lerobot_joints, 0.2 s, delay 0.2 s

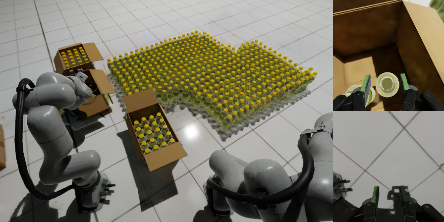R joints -30 -40 -42 -137 -26 103 -43, 63 -780 331, 0 0 -100, -22 -98 0, 41. L joints 20 25 -7 -122 -28 191 28, 690 608 174, 65 21 -73, 31 -95 0, 57. Camera -236 -65 1104, 59 1 -80, 2 -100 0
{"right_j1.pos": -29.6, "right_j2.pos": -40.4, "right_j3.pos": -41.7, "right_j4.pos": -136.9, "right_j5.pos": -26.2, "right_j6.pos": 103.2, "right_j7.pos": -43.0, "right_grip.pos": 45, "left_j1.pos": 19.8, "left_j2.pos": 24.7, "left_j3.pos": -6.9, "left_j4.pos": -122.1, "left_j5.pos": -28.1, "left_j6.pos": 191.1, "left_j7.pos": 28.5, "left_grip.pos": 62}

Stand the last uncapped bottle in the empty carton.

{"right_j1.pos": -29.6, "right_j2.pos": -40.4, "right_j3.pos": -41.7, "right_j4.pos": -136.9, "right_j5.pos": -26.2, "right_j6.pos": 103.2, "right_j7.pos": -43.0, "right_grip.pos": 45, "left_j1.pos": 7.6, "left_j2.pos": 17.5, "left_j3.pos": 6.6, "left_j4.pos": -123.1, "left_j5.pos": -28.1, "left_j6.pos": 182.5, "left_j7.pos": 26.2, "left_grip.pos": 62}
